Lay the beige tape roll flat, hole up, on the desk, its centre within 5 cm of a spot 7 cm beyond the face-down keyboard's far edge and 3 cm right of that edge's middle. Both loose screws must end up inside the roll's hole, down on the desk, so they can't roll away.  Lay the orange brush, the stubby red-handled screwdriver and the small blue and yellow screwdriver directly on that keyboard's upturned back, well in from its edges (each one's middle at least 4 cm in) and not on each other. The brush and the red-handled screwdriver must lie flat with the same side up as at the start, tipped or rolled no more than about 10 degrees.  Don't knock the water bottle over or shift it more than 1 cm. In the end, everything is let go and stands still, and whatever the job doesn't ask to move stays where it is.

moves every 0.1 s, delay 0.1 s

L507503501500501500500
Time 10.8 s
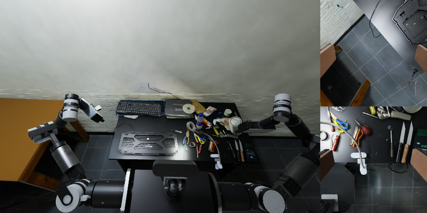C550 R632694361500595530600500500074e703667333 L405692385504595532573519435074e348685360

L513506503500502499500
L528514506501505498500
L541520509501508497500
L553526511500511497492
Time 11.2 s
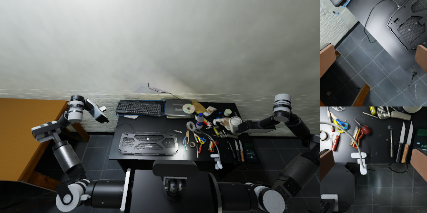C550 R632694361500595530600500500074e703667333 L420699388511594532567517428072e355690364

L562531512500512496492
L565533513500513496493
L565533513500513496495
L565532512500514495493
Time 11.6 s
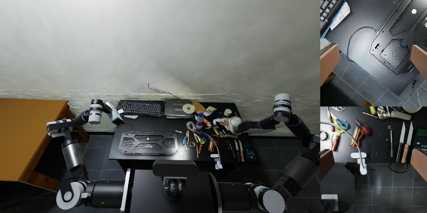C550 R632694361500595530600500500074e703667333 L444711393522593530555514418065e366698371

L565532512500514495495
L565533512499514495491e538531512
L565534511499515495492e538532509
L565534511498515494486
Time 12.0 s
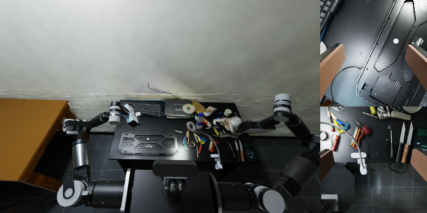C550 R632694361500595530600500500074e703667333 L477726399538590522534509406051e384710376

L564534511498515494488
L564534511498515495485
L564534510498515495488
L564535510497515495491
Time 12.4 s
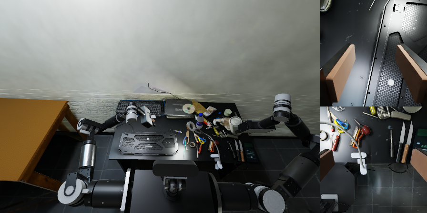C550 R632694361500595530600500500074e703667333 L505741404549587509511504401033e401720377

L564536510497515495494
L563537510497515495500
L561538510496515495500
L551534507497512497500e555513490
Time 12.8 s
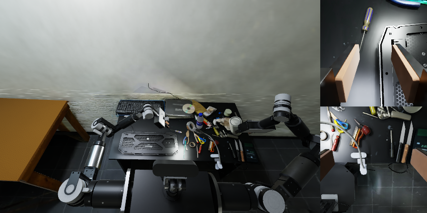C550 R632694361500595530600500500074e703667333 L531756408556583493489499401029e420725375

L542531505497510498500e552510488
L529522503498507498500
L516514502499503499500
L507507501
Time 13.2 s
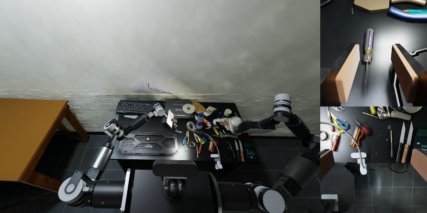C550 R632694361500595530600500500074e703667333 L542765410557581486480497402029e433727373

L502502500
hold
hold
L503504500
L506509501
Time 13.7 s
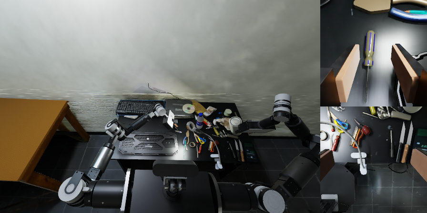C550 R632694361500595530600500500074e703667333 L542766410557581486480497402029e435728372

L508514502499500500500
L509516503498500499500
L506519501e512512492
L503521500e509516491
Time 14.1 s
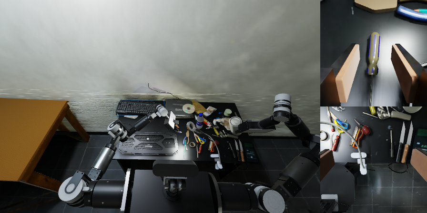C550 R632694361500595530600500500074e703667333 L546774411557581485480496402029e439730370

L502519499
L500516499
L499510500
L500506500
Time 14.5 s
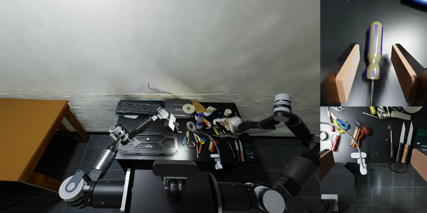C550 R632694361500595530600500500074e703667333 L546779411558580485480496402029e441734368

L500503500
L500502500
L500501500500500500471e504504497
L500501500500500500471e503503497
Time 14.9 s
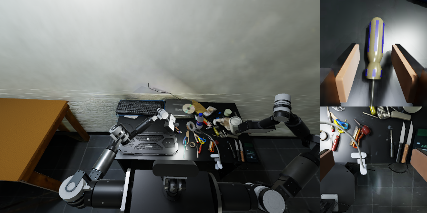C550 R632694361500595530600500500074e703667333 L546780411557580485480496402014e441735368

L501500500500500500486
L500500500500500500486
L499500500500500500486
L499496500
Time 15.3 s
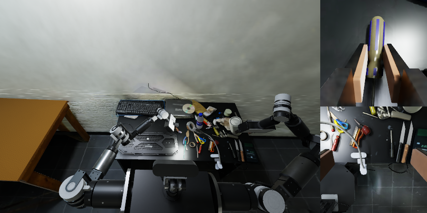C550 R632694361500595530600500500074e703667333 L546780410557580485480496402014e441735367

L499491500
L498482500
L497476500
L497481500
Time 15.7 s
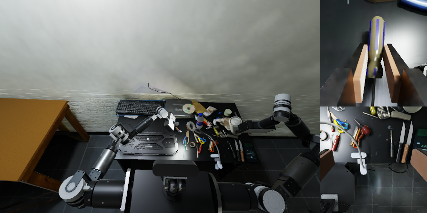C550 R632694361500595530600500500074e703667333 L545773410557581485480496402014e440733368

L497488500
L499494500
L500498500
hold
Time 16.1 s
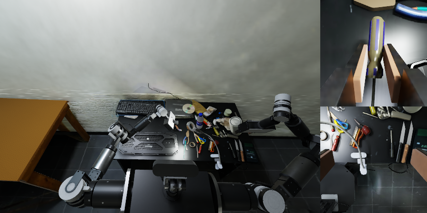C550 R632694361500595530600500500074e703667333 L544770410557581485480496402014e439731369

hold
L497494498
L494489496
L483487490501501499490
L474485484
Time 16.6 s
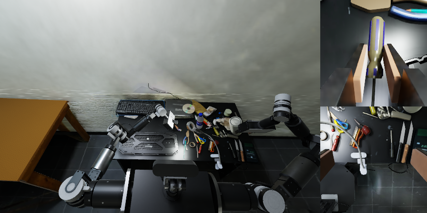C550 R632694361500595530600500500074e703667333 L539765406558580485479497402014e431734370

L460488477502501500490
L450490470503502500490
L447495468503502500490
L448498468503502500490
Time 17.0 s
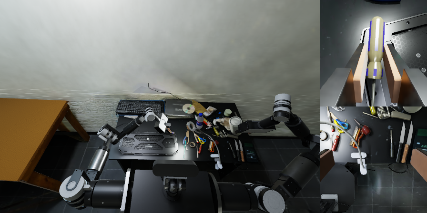C550 R632694361500595530600500500074e703667333 L521762395557581486476500403014e416741370

L456503476e456515493
L464507483501501500490e464511493
L472515491
L478521498
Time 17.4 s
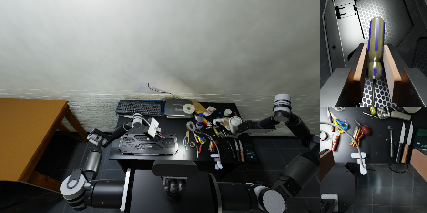C550 R632694361500595530600500500074e703667333 L504766387557581487475502403014e399749366

L485519501
L490515502
L494510501500500501514
L496506501500500501514
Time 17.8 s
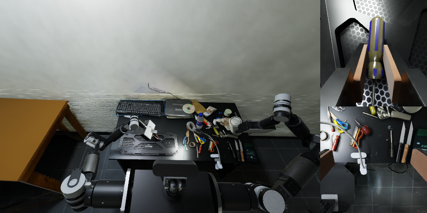C550 R632694361500595530600500500074e703667333 L500772388556582487475502403024e395752364

L498503501500500500507
hold
hold
hold
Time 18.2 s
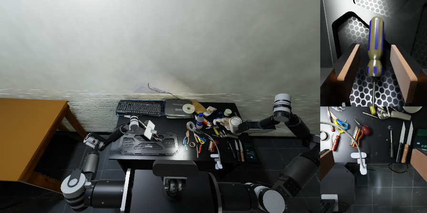C550 R632694361500595530600500500074e703667333 L500772388556582487475502403028e395752364

hold
L504495499
L508490498
L519480496
L528473494
L537477494499500499508
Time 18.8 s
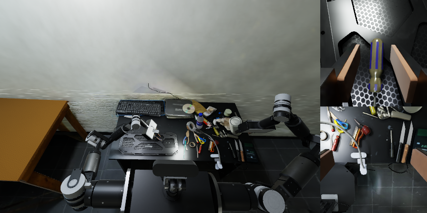C550 R632694361500595530600500500074e703667333 L509763386557581486475501403030e403748367

L543484495498499498508
L544492495497499499517
L543497496497499499515
L543500496497498498519
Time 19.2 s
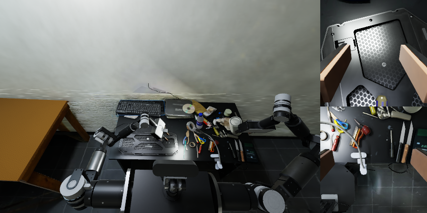C550 R632694361500595530600500500074e703667333 L528760384559579484477498403054e418745368

L543502496497498497514
L553507495498498496506
L562511494498497495500
L554514493499498495500
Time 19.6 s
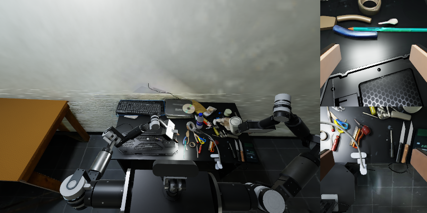C550 R632694361500595530600500500074e703667333 L549763383564575484481496402065e430744366

L544515493500499496500e524502492
L528512495e515501495
L516509497500500499500
L508504498
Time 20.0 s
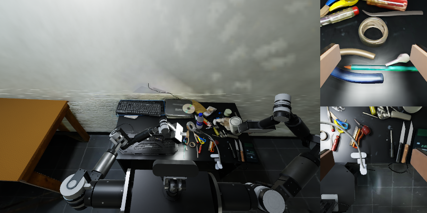C550 R632694361500595530600500500074e703667333 L562768381567572485481497402065e439745363

L502501499
hold
hold
L505502499500500499500
L511503498
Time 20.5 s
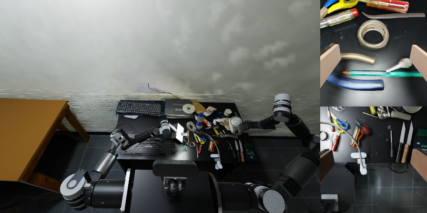C550 R632694361500595530600500500074e703667333 L563769381568572485481497402065e441746362

L514505497499500498500
L516506497
L516513497
L515519497
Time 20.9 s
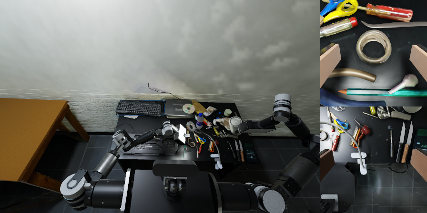C550 R632694361500595530600500500074e703667333 L571773379569570484481497402065e445747360

L511518497
L509515498
L506509499
L503505499
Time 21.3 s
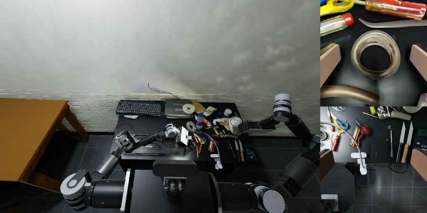C550 R632694361500595530600500500074e703667333 L574778379569570484481496402065e448748358

L502503499500500499494
L501502499500500499494
L500501500500500500484
L500500500500500500484e503503497
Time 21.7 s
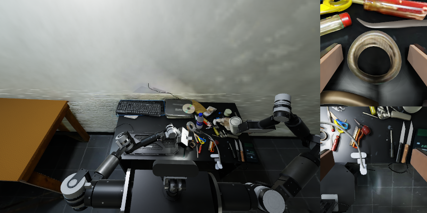C550 R632694361500595530600500500074e703667333 L574779378570570484481496402052e448749357

L500500500500500500484e503503497
L500500500500500500484
L500500500500500500484
L500500500500500500492
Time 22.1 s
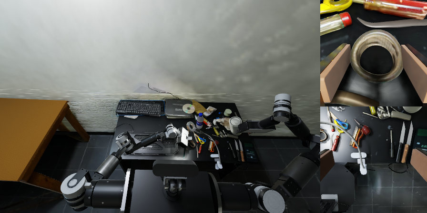C550 R632694361500595530600500500074e703667333 L574779379570570484481497402045e449749356

L500500500500500500492
L499496500500500500492
L499491500
L498483501
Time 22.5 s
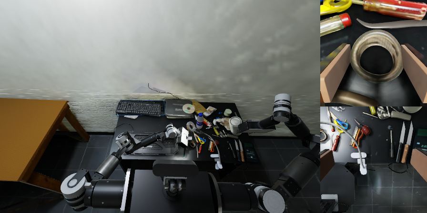C550 R632694361500595530600500500074e703667333 L574776378570570484481497402045e449748357

L496477501
L496481502
L496488503
L497494501
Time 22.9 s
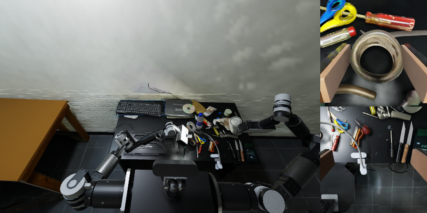C550 R632694361500595530600500500074e703667333 L572770379570570484481497402045e448746359

L499498500
hold
hold
L496495503
L491491505
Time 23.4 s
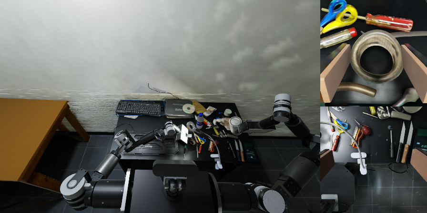C550 R632694361500595530600500500074e703667333 L571768380570570484481497402045e445746360

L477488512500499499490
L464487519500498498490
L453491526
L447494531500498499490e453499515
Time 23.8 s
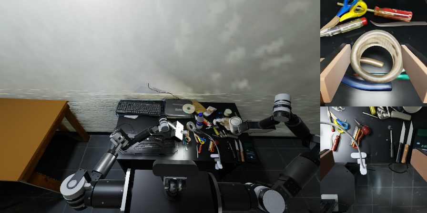C550 R632694361500595530600500500074e703667333 L554764389571569485483497401040e433746364

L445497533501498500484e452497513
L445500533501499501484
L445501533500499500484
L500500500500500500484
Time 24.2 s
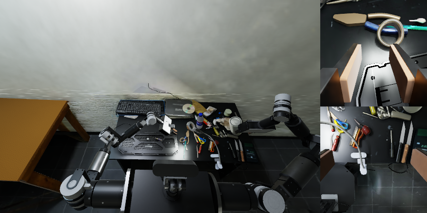C550 R632694361500595530600500500074e703667333 L535763400571569487485497401016e420746368

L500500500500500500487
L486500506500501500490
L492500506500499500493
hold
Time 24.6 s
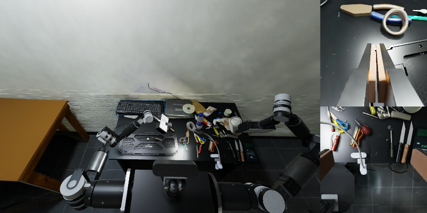C550 R632694361500595530600500500074e703667333 L534763401571569487484497401000e417746368

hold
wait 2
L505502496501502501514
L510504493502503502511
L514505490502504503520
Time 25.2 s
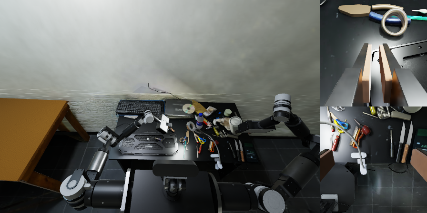C550 R632694361500595530600500500074e703667333 L536764400570570486483498402012e419745368

L516506488502505504515
L514505490502504503521
L510503493502503502516
L508503494502502502521
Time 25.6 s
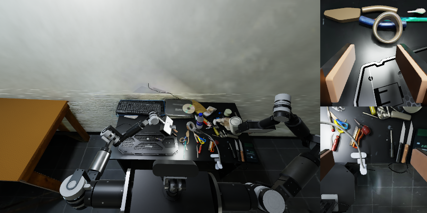C550 R632694361500595530600500500074e703667333 L541766395566574484477500403043e425743368

L508503495502502502516
L514505491502504503511
L519507486503505504506
L519511487503504503500
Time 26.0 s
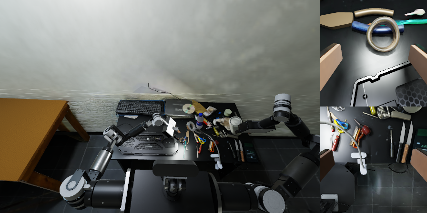C550 R632694361500595530600500500074e703667333 L547769391562577484472502404064e430741368

L517516490502504502500
L513519493
L509519496e512513490
L505514498e509512491
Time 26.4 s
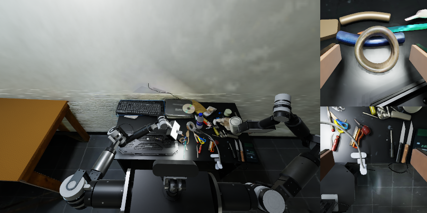C550 R632694361500595530600500500074e703667333 L552776389560579484469504405064e436742366

L504507498
L502503499500500500495
L501502499501500500495
L500501500501500500484
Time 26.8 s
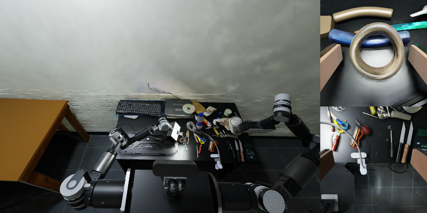C550 R632694361500595530600500500074e703667333 L553778388560579484469504405056e438745364

L500501500500500500484
L500500500500500500484
L500500500500500500484
L500500500500500500484
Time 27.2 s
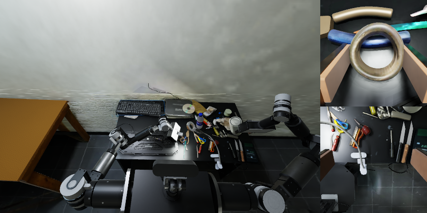C550 R632694361500595530600500500074e703667333 L553778388560579484469504405044e438745364

L500500500500500500492
L500500500500500500492
L499496501500500500492
L498492502
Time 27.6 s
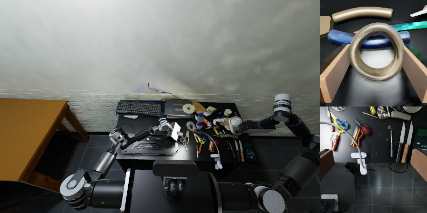C550 R632694361500595530600500500074e703667333 L553778388560579484469504405044e437744364

L495484503
L493477505
L494482505
L495489504500500501490
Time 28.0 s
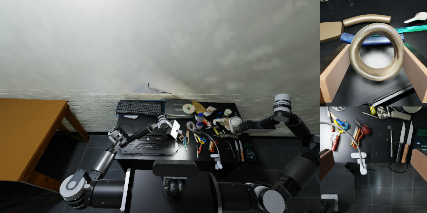C550 R632694361500595530600500500074e703667333 L551771390560579484469504405044e437741366

L497495502
L500498501
hold
hold
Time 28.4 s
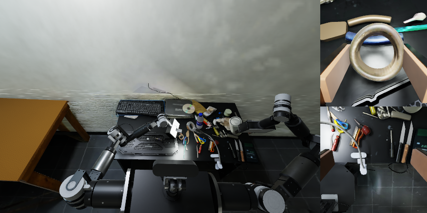C550 R632694361500595530600500500074e703667333 L550769390559579484469504405044e436739367

L495495502
L491491505501500502490
L477489514501500505490
L464488521501500508490
L450492529501501510490
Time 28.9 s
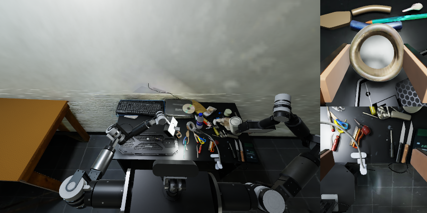C550 R632694361500595530600500500074e703667333 L540765396553584484468502405044e432734370

L440497534501502512490
L437502536502501513490
L436505535502501513490
L441511531502501511490
